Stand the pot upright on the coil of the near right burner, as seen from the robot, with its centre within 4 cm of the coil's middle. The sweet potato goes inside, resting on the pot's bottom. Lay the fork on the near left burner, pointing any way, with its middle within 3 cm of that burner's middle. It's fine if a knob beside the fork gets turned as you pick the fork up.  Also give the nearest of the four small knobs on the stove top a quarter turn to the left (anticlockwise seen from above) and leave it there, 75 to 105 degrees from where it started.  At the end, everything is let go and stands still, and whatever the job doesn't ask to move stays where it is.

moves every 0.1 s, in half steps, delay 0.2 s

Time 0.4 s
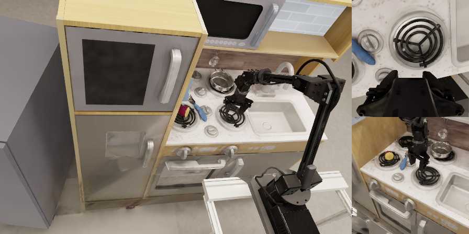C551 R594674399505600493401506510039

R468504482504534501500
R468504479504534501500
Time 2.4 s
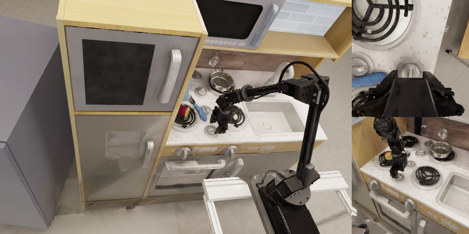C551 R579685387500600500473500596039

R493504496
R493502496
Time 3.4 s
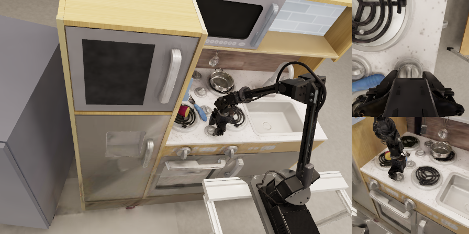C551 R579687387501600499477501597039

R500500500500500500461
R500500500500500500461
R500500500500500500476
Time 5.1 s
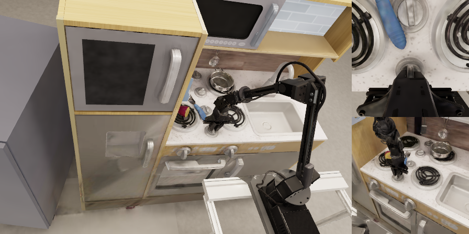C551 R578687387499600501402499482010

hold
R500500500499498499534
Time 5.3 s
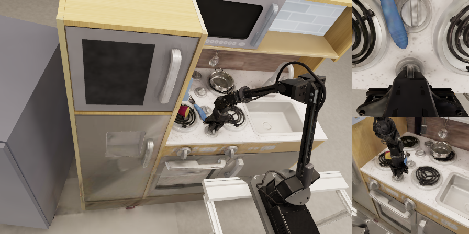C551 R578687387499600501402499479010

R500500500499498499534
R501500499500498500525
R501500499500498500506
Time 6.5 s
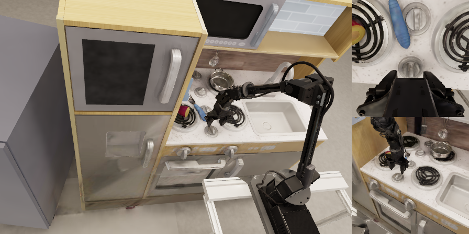C551 R577680390498600504403499474041

R516482587524496506500
R513490557517500505500
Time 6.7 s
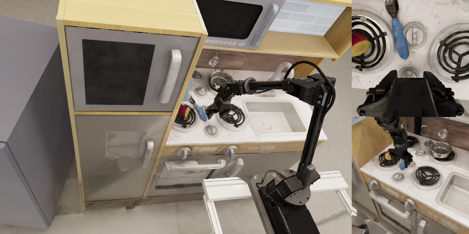C551 R577677397495599511404498471041

R516498552514500505500
R512496570519496506500
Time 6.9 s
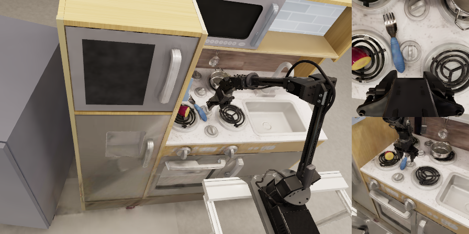C551 R577675404492598518405498469041

R514496580522498506500
R516500578519500506500
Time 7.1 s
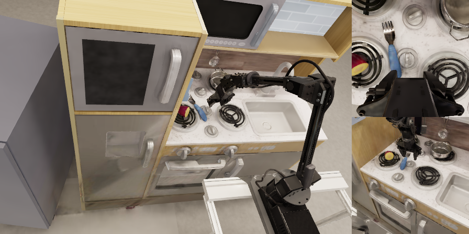C551 R578675409491597523406499465041

R516500581516500506500
R518502575514500505500
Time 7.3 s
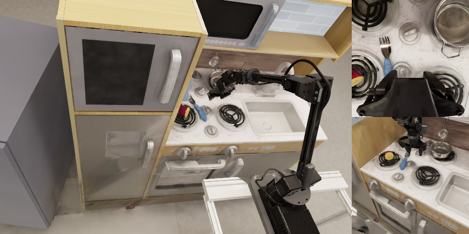C551 R578674417489595529407500463041

R517504550509502502500
R515504543
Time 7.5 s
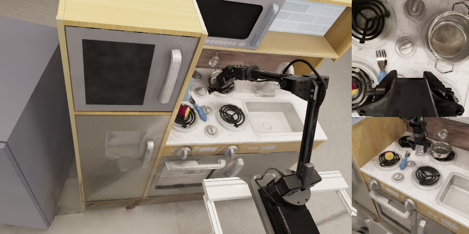C551 R579674424486593534408501461041

R511502542
R512502538
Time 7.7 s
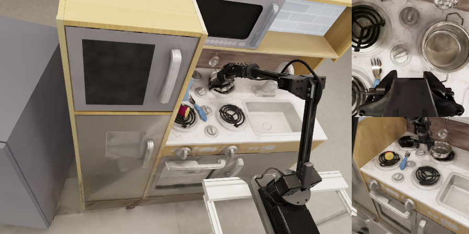C551 R579674429486592537408501461041

R514506529
R513504525
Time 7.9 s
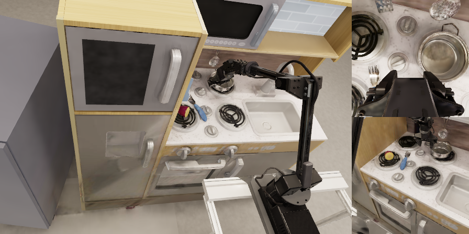C551 R579674433485591538408502461041

R511504521
R511502518
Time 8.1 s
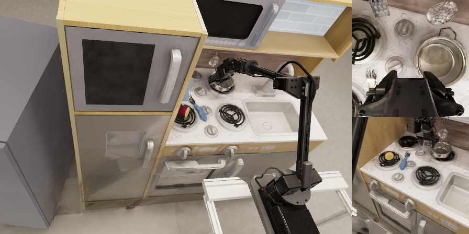C551 R580674436485591538408502461041

R511502518
R511502518
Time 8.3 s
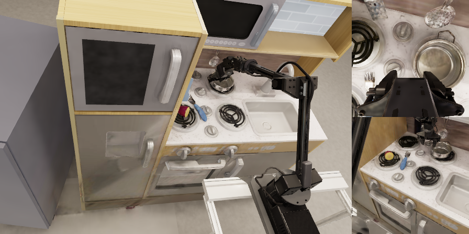C551 R580674437485591538408502461041

R511504518
R510504509
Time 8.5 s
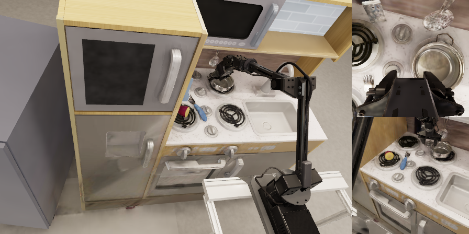C551 R580674439485591538408502461041

R509502505
R509502502
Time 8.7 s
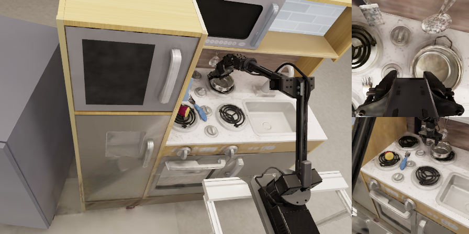C551 R580674440486591538408502461041

R509500502
R509500502
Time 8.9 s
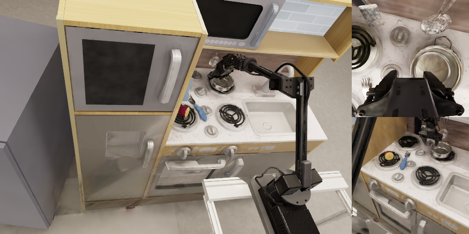C551 R580674440486591538408501462041

R509500502
R507500504
R504502501
hold
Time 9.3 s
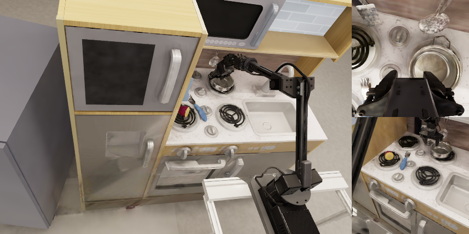C551 R581674441486591538407501462041

hold
hold
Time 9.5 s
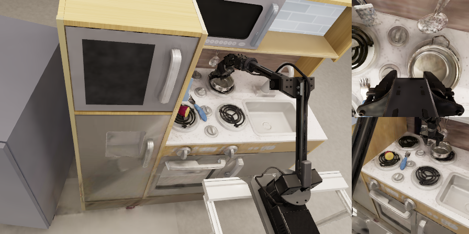C551 R581674441486591538407501463041

R500512503
R497520506
R497528506
R499522507
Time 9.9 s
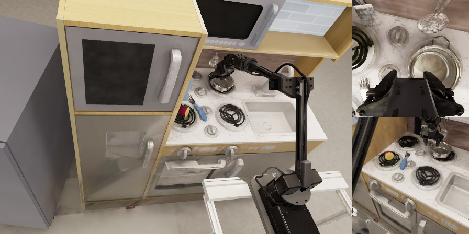C551 R581675441486592538407501463041

R500518506
R497516506
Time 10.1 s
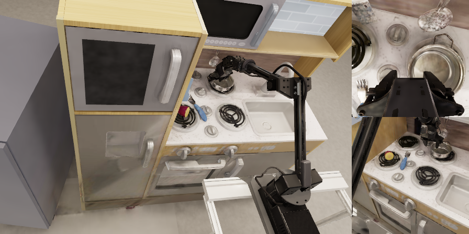C551 R581678441486592537407501463041

R497516506
R497516506
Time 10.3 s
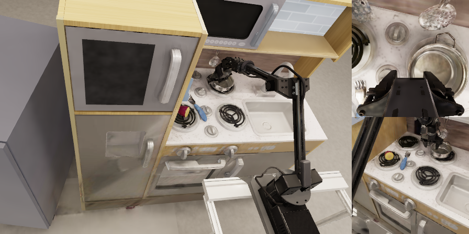C551 R581680441486592536407501462041

R497512506
R497504506
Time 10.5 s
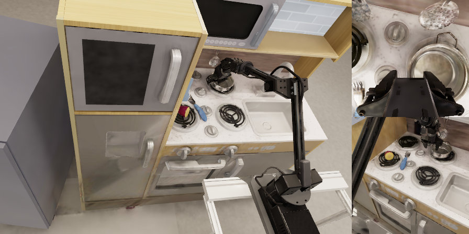C551 R581681442486592536407501462041

R499500504
R497498506
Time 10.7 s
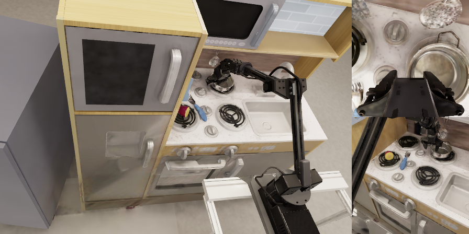C551 R581682442486593535407501462041

R499498504
hold
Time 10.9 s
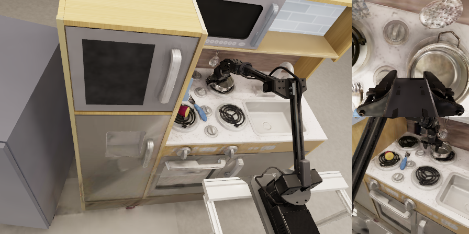C551 R581682442486592535407501462041

hold
hold
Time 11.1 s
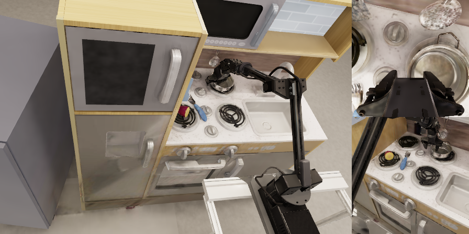C551 R581682442486592536407501462041

hold
R501500501501500501460
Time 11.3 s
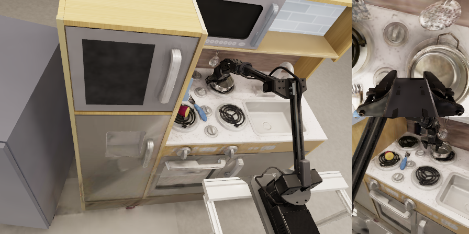C551 R581682442486592537407501462041

R499500501501500501460
R500500500500500500474
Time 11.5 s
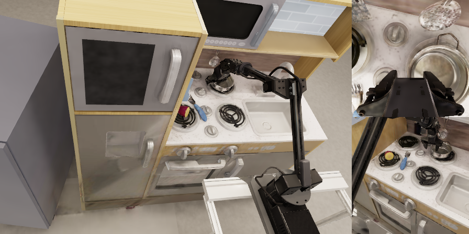C551 R581682442486592537407501462034

R500498500500500500490
R501502499497500500490
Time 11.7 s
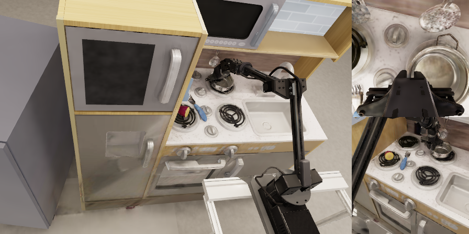C551 R581682443485592538407501462011

R500500500500500500490
R504486487
R506470476
R509468454499502501491
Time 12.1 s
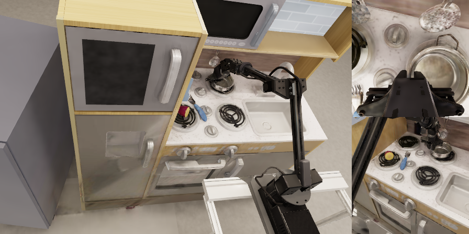C551 R581682442485592537407501462011

R511468443501504501491
R505470461
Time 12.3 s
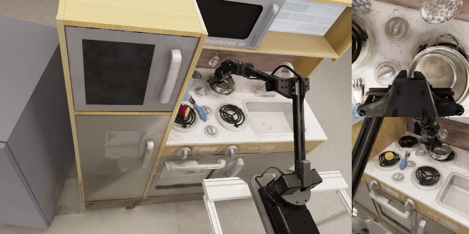C551 R582681438486593535407500462011

R505474459504504501491
R508480443504504501491
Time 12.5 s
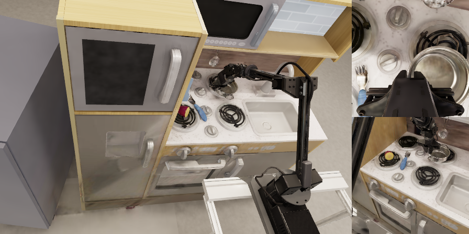C551 R583680432486593534407500463011

R507482442
R507482444504502501491
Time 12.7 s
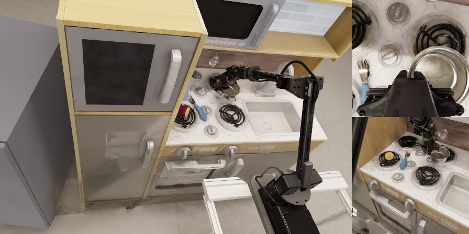C551 R585679428487593535406500465011

R506484439504504501491
R508484440
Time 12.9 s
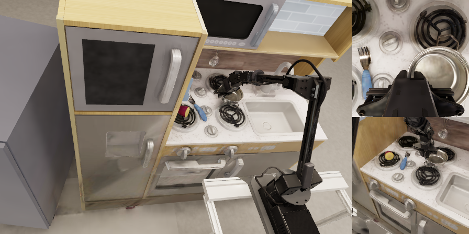C551 R587679422487593535406500466011

R502488453504502501491
R499494462
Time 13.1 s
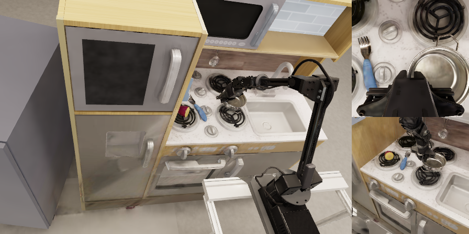C551 R589678415488593535405499469011

R497498468
R496496478
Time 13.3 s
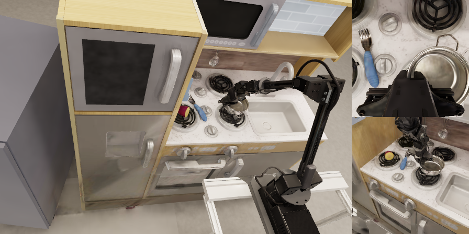C551 R590678411488592536404499472011

R494500486
R491506492
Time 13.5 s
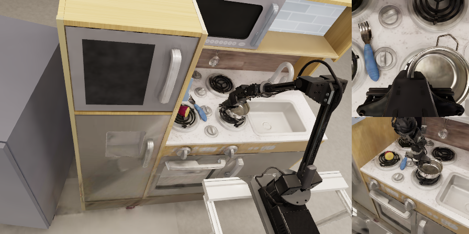C551 R590679407488593536404499472011

R493508493
R494512492
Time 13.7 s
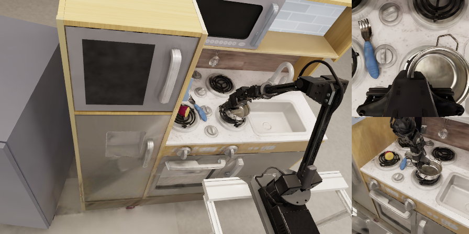C551 R590679406488592537404499472011

R494512492
R492514491
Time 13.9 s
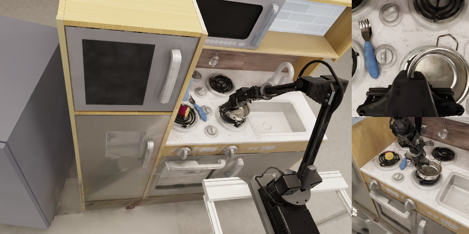C551 R590679406488592538404500471011

R494514492
R493506496
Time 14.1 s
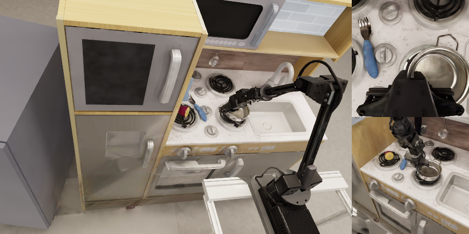C551 R590680406488592538404500471011

R493502496
R491500498
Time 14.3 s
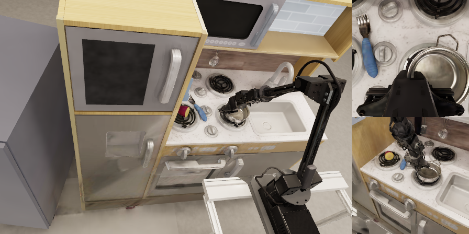C551 R590682405488592538404500471011

R491500498
R494500497
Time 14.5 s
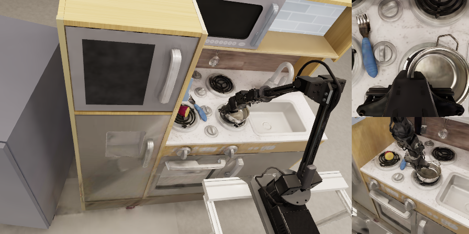C551 R590682405488592538404500471011

R493500499
R493500499
R496500499
hold
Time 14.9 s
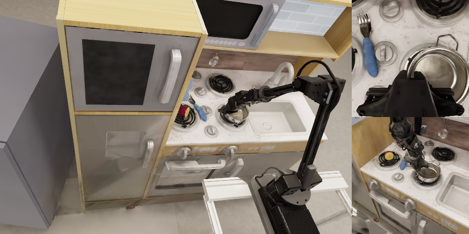C551 R590682405488592538405500470011

hold
hold
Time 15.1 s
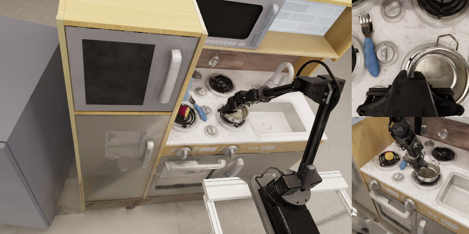C551 R590682405488592538405500470011

R500500500500502500540
R500500500500502500540
R500500500500500500532
R500500500501500499513
